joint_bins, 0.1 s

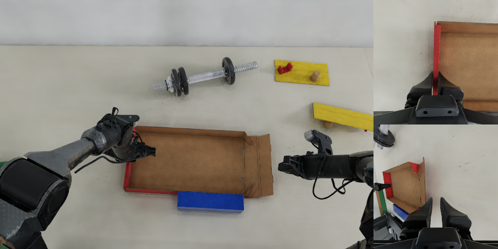R joints -25 103 -41 53 50 -60, 280 -287 52, 21 55 -81, -6 -82 -57, 18. L joints -26 111 -61 2 43 -25, 308 162 26, 4 1 -100, -3 -100 -1, 8. Camera 11 0 909, 42 0 -91, 2 -100 1

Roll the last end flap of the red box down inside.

136 129 132 138 125 124 52 128 128 128 128 128 128 0
